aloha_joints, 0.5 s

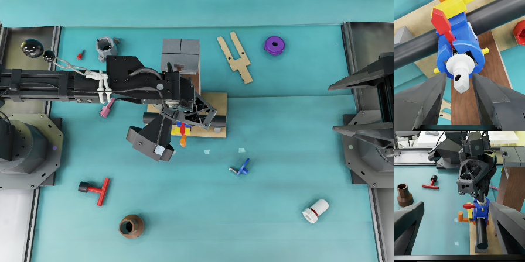R joints 2 -64 53 -7 22 8, -2 -213 347, 2 98 -18, 100 -2 0, 60. L joints 4 14 0 11 73 119, 70 41 143, 18 -2 -98, 47 88 7, 23. Camera -158 -3 784, 26 2 -96, 0 -100 -2
[0.077, 0.236, -0.004, 0.190, 1.282, 2.076, 0.34, 0.029, -1.117, 0.924, -0.130, 0.377, 0.140, 0.89]

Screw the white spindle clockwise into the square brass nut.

[0.076, 0.244, -0.007, 0.187, 1.285, 1.167, 0.09, 0.029, -1.117, 0.924, -0.130, 0.377, 0.140, 0.90]
